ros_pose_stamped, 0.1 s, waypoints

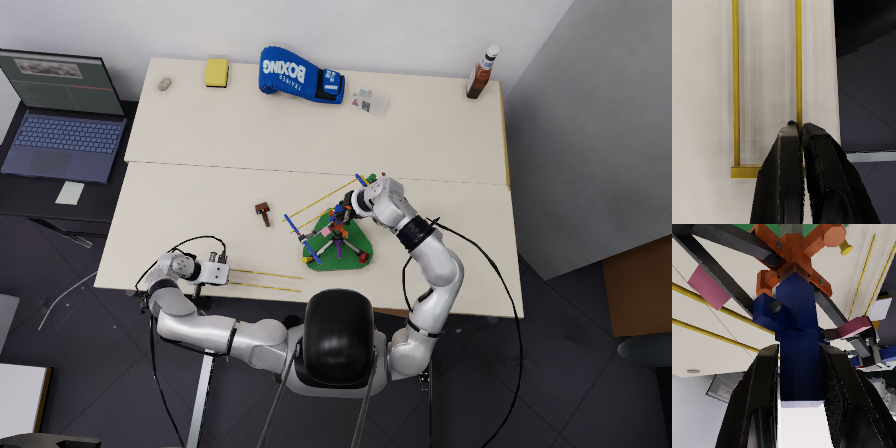R 310 14 248, 6 51 -86, -99 16 2, 21. L 168 312 46, -3 -47 -88, -100 6 0, 3. Camera -13 14 1079, 33 1 -94, 6 -100 1
right_pose: {position: {x: 0.3102, y: 0.0137, z: 0.2479}, orientation: {x: -0.622, y: 0.737, z: 0.180, w: 0.194}}
right_gripper: {position: 0.0205}
left_pose: {position: {x: 0.1683, y: 0.3125, z: 0.0461}, orientation: {x: 0.665, y: -0.705, z: 0.169, w: 0.178}}
left_gripper: {position: 0.0028}

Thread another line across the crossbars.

right_pose: {position: {x: 0.3082, y: -0.0038, z: 0.2771}, orientation: {x: -0.622, y: 0.737, z: 0.181, w: 0.193}}
right_gripper: {position: 0.0333}
left_pose: {position: {x: 0.1680, y: 0.3126, z: 0.0459}, orientation: {x: 0.665, y: -0.705, z: 0.167, w: 0.181}}
left_gripper: {position: 0.0000}
